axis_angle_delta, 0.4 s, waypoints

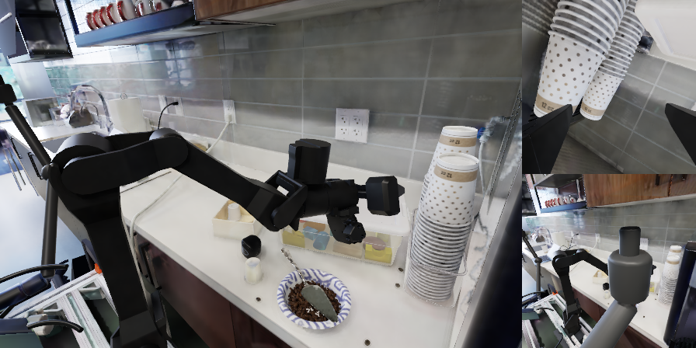R 444 -183 243, 89 -43 -14, 35 86 -38, 85. Camera -52 -325 493, 68 62 -40, 66 -75 -6

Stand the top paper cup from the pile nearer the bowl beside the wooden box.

position: 0.6 -6.3 1.5; rotation: 0.30 -0.89 -0.35 29.4; gripper: 8.6
